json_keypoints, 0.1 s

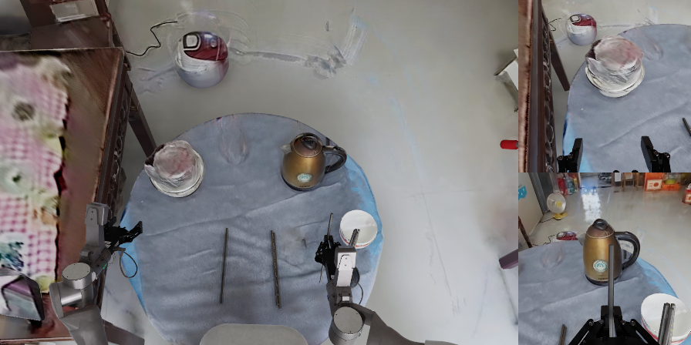R 384 -228 269, 94 -2 -33, -4 -100 -7, 6. L 468 337 264, 78 -22 -59, -25 -97 3, 70. Camera 38 -11 1358, 46 -3 -89, -6 -100 0
{"right": {"points": [271.2, -225.6, 309.1, 384.9, -214.8, 270.1, 383.8, -240.6, 268.3]}, "left": {"points": [374.9, 364.0, 334.8, 456.8, 293.9, 265.5, 479.8, 381.1, 263.1]}}

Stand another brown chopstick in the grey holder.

{"right": {"points": [251.8, -247.3, 310.1, 368.6, -244.5, 280.8, 367.0, -264.4, 279.4]}}
